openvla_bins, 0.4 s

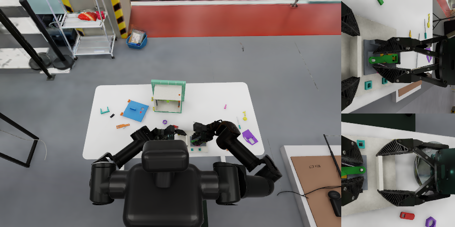R 149 181 1302, -50 41 76, 0 -88 48, 24. L 112 184 1319, 87 23 44, 1 87 -49, 70. Camera 1256, -1 -49 -87

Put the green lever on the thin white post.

128 114 102 128 128 128 67 128 128 128 128 128 128 78
